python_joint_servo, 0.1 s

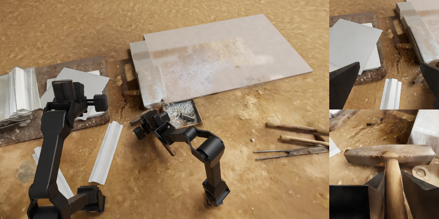R joints 39 109 49 22 5 4, 372 31 22, 66 41 -63, 53 -85 0, 18. L joints 0 70 74 -45 1 0, 351 246 276, 76 -3 -65, -2 -100 2, 86. Camera -119 -40 925, 53 -2 -85, -6 -100 -1
right.servo_j([0.678, 1.910, 0.851, 0.376, 0.095, 0.070])
right.gripper.move(0.018)
left.servo_j([-0.002, 1.218, 1.293, -0.786, 0.023, -0.002])
left.gripper.move(0.086)

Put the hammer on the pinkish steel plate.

right.servo_j([0.677, 1.870, 0.857, 0.344, 0.095, 0.069])
right.gripper.move(0.000)
